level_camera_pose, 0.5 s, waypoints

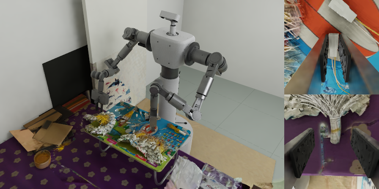R -376 1378 1770, -13 97 -18, -80 0 60, 45. L 74 1164 1292, 0 100 1, 7 -1 100, 12. Camera 1466, 0 56 83, 100 0 0
R406845693487597482420500560045 L518791573500600501507499600012

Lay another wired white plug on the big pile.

R405844692487598483420500561044 L516786567500600499495501600000
